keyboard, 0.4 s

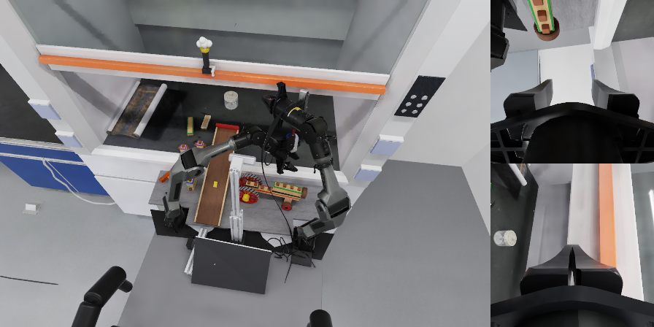R 73 617 711, -59 17 79, -3 -98 19, 0. L 208 895 636, 75 66 -11, 21 -9 97, 52. Camera 1108, 1 82 58, 100 -1 0

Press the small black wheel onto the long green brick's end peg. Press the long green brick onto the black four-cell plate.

R> d4 f26 w1 i1 q1 l8 L> a12 r3 w47 q5
